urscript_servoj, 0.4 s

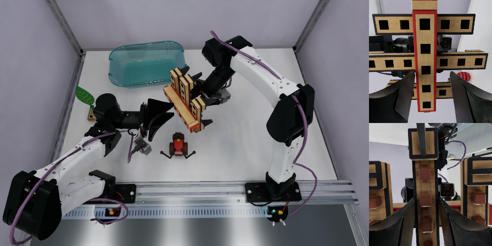R joints 31 112 108 -86 -43 92, 238 8 245, -36 59 -72, -86 -50 2, 31. L joints -22 58 25 30 70 92, 211 64 260, -3 -100 -1, -2 1 -100, 51. Camera -165 17 872, 48 0 -88, -1 -100 -1
servoj([0.5439, 1.9463, 1.8862, -1.5003, -0.7526, 1.6092]) # right
rq_move(162) # right
servoj([-0.3756, 1.0144, 0.4341, 0.5314, 1.2263, 1.5981]) # left
rq_move(105) # left

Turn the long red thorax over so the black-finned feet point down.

servoj([0.5454, 1.9272, 1.8901, -1.5021, -0.7754, 1.6107]) # right
rq_move(204) # right
servoj([-0.4539, 1.0320, 0.5083, 0.5025, 1.1152, 1.5997]) # left
rq_move(104) # left
